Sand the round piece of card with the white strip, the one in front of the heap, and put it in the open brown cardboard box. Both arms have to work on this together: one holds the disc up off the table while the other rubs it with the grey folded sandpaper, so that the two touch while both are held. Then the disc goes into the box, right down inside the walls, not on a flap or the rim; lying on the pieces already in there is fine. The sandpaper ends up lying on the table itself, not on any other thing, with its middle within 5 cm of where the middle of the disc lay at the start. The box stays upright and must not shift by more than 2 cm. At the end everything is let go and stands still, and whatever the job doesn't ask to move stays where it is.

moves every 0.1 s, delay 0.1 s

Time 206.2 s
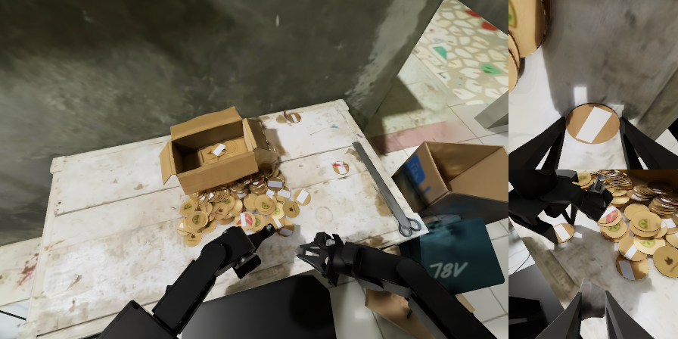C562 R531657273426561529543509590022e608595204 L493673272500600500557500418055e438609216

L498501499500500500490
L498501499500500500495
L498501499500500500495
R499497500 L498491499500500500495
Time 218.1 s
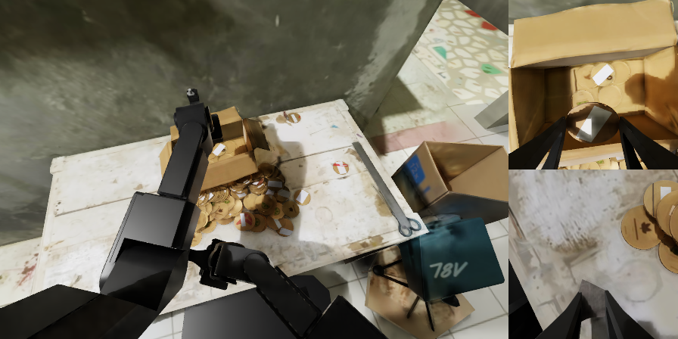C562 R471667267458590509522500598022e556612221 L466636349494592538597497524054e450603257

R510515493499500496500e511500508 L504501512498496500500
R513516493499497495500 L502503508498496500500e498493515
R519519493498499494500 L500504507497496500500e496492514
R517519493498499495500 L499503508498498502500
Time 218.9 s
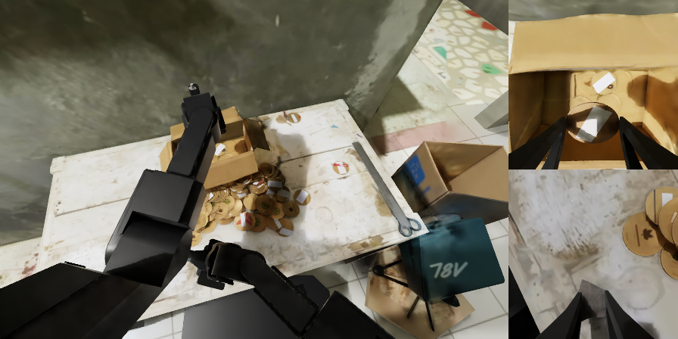C562 R469667267456590509522500598022e557612224 L467637355490594533595499533054e451599265

R518516495499499495500 L499500501
R517516493499499495500
R513513494499500496500
R505506495
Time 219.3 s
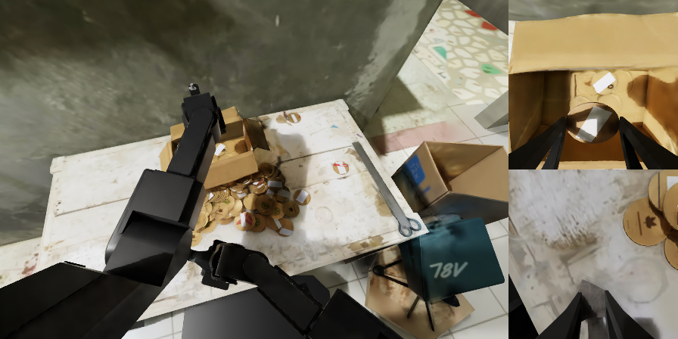C562 R472670267459591509522500598022e559611225 L466638355490594532595499533054e451599266

R501502497
R501502498
R502502498
R502502498
R501501498
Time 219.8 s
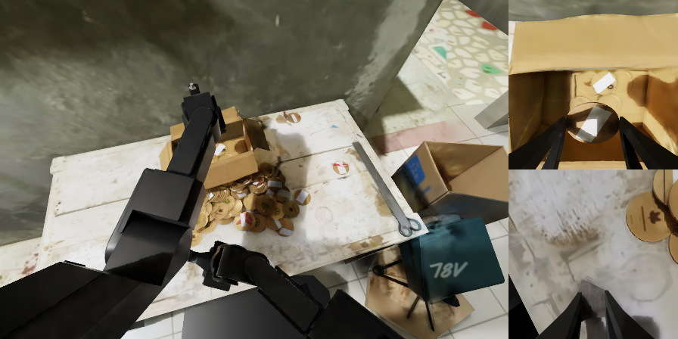C562 R473671266460591509522500598022e559611225 L466637355490594532595499533054e451599266

R500501498
hold
hold
hold
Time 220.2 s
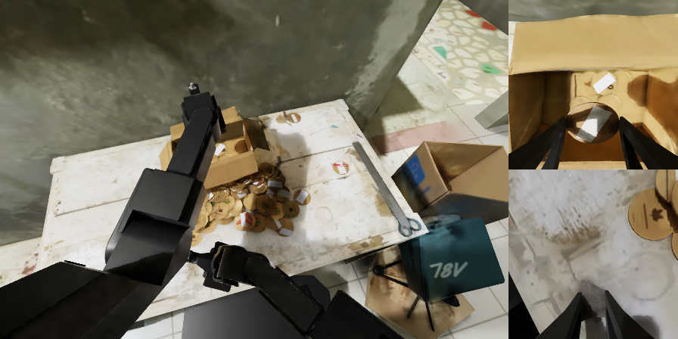C562 R473671266460591509522500598022e559611225 L466637355490594532595499533054e451599266

R500500500500500500526 L495515502
R500499500500500500526 L490529503500499500500
R500499500500500500517 L491527498498498499500
R500495500 L495530496
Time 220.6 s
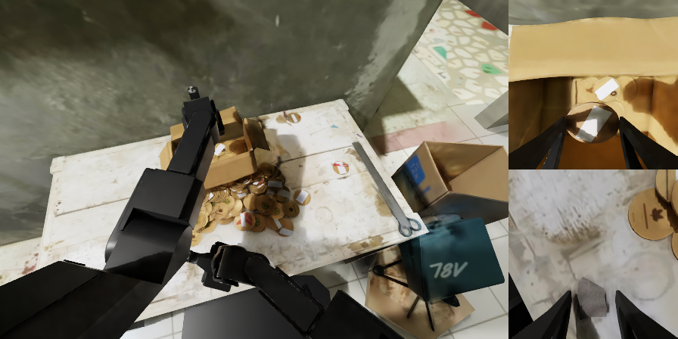C562 R473671266460591509522500598046e560611225 L464644356488594533594500534054e451599266

R501491500e506500504 L499534498
R501489501e507500505 L500538494497499499500
R507480502 L502536494497500499500e500497506
R510472503 L506530498e501495509
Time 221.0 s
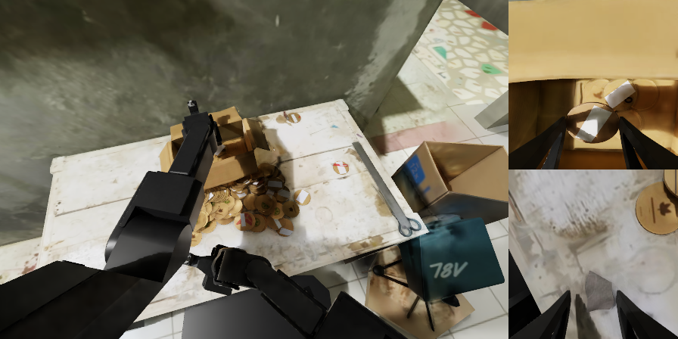C562 R475670264462592507521501598046e561611224 L462655356488593534594500535054e451599266

R509470504502500503500 L503525498
R504482502 L502516497
R507487503 L504511496
R509488501 L505507499
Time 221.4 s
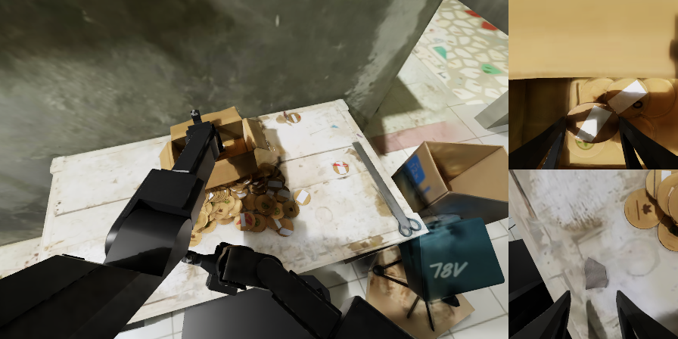C562 R478662264461592508521500598046e566611223 L461663356487594533594501534054e451597269

R511488501 L506506500
R509490501 L506505500
R506490503 L507505499
R505491502 L507505499
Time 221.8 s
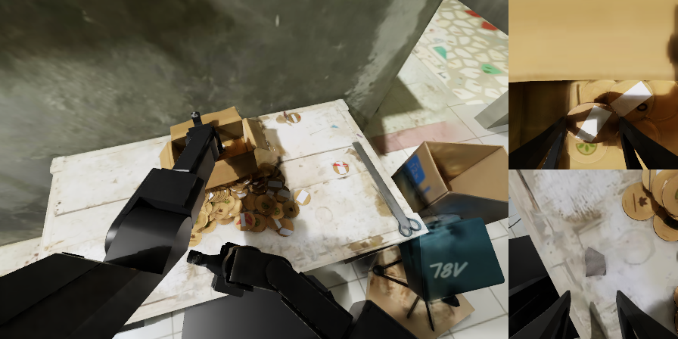C562 R482660263461592508521500598046e569611221 L461664356487594533594502534054e451597269

R506491501 L508505499e500497505
R506492501 L508504499e499497505
R505493502 L503502501
R503494503 L501502500
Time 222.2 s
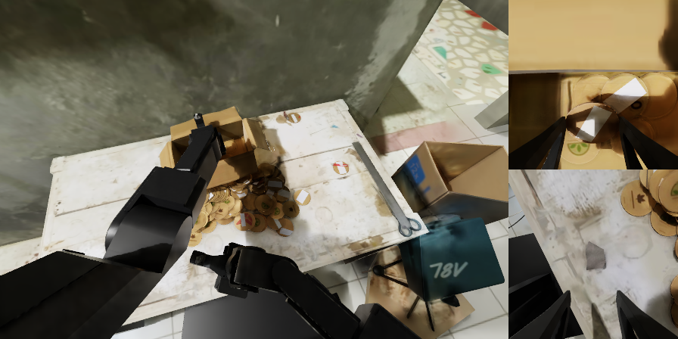C562 R484658262461592508521500598046e570611220 L463666356489594533594500534054e451596270

R501495503 L501502499
R500496502
R500497502
R500496502
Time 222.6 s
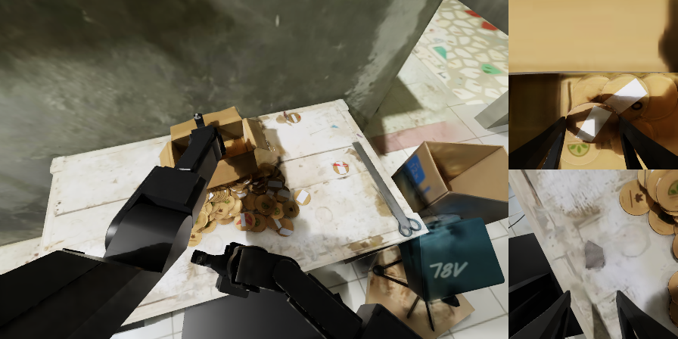C562 R484657263461592508521500598046e571611220 L463666356489594533594500534054e451596270

R500497502
R500498502
hold
hold
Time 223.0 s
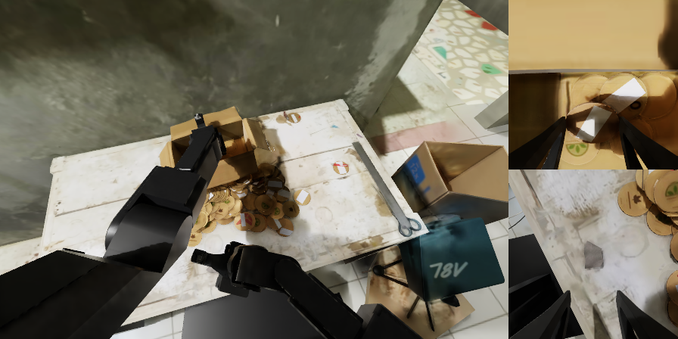C562 R484657263461592508521500598046e571611220 L464666356489594533594499533054e451596270

L499501500500500500517
L499501500499500500517
L499500500499500500512
hold
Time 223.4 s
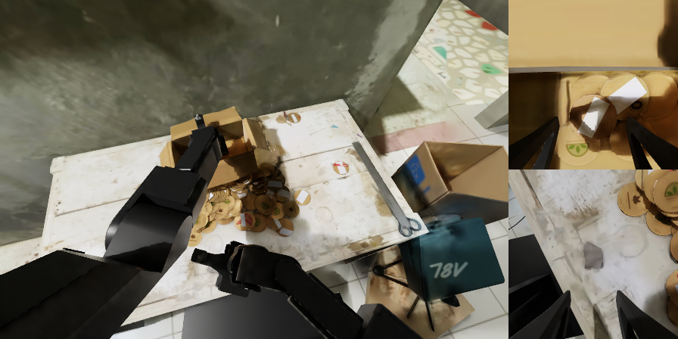C562 R484657263460591508521500598046e571611220 L464667356489594532594500534070e451596271

hold
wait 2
L499482501
L499465500
L500445504505500501500
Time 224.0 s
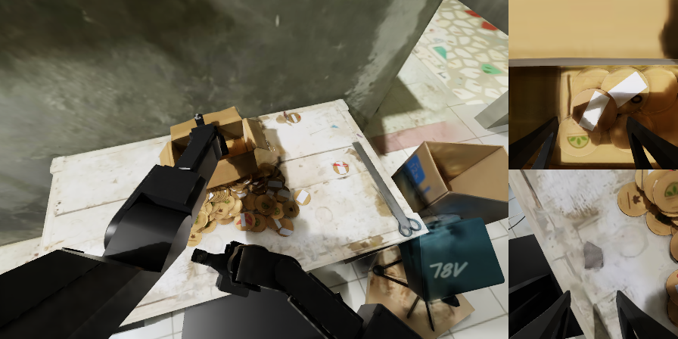C562 R484657263460591508521500598046e571611220 L464663355490595528594500534070e450596270

L502441499505500500500
L507442491504501500500
L507443486504501500500
L506464491504501499500
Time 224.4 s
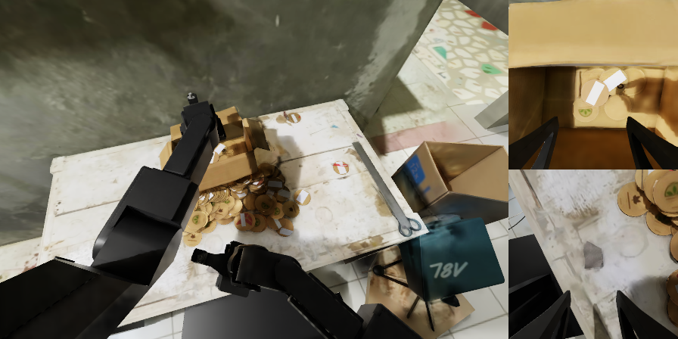C562 R484657263460591508521500598046e571611220 L464642352489595529594501535070e446598267

L503486497504501500500
L500500497
L499503496
L498503496
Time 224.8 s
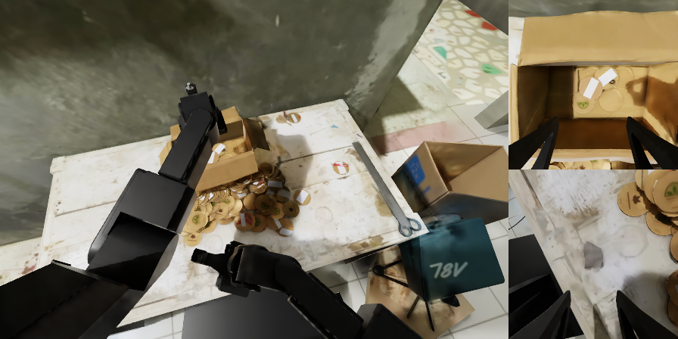C562 R484657263460591508521500598046e571611220 L466635352490594532594499534070e445598266

L498503496
L499502497
hold
hold
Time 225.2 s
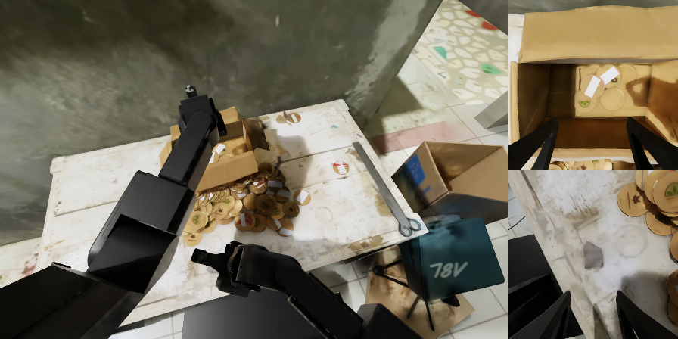C562 R484657263460591508521500598046e571611220 L466636351489594532594500534070e445599265

hold
hold
hold
hold
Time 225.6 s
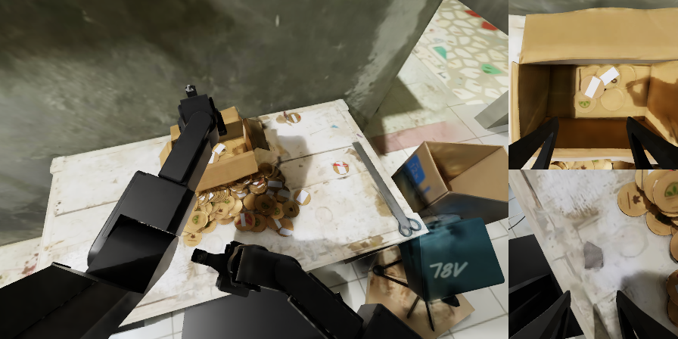C562 R484657263460591508521500598046e571611220 L466635351489594532594499534070e445599265

hold
hold
hold
hold
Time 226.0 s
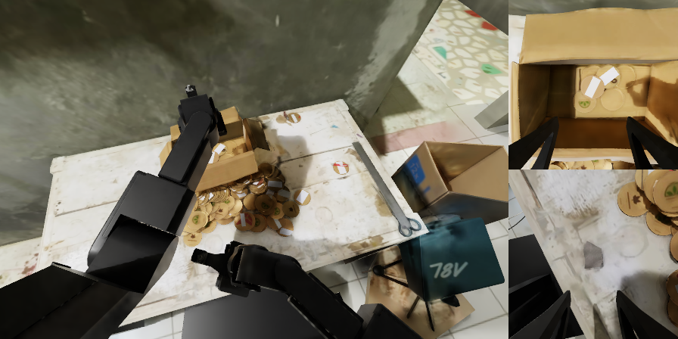C562 R484657263460591508521500598046e571611220 L465635351489594532594499534070e445599265

hold
hold
hold
hold
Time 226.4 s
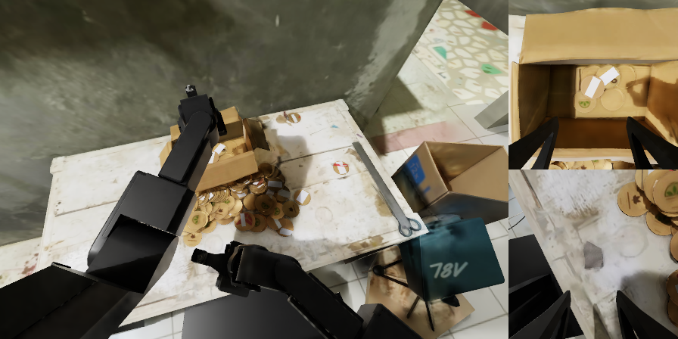C562 R484657263460591508521500598046e571611220 L465635351489594532594499534070e445599265

done
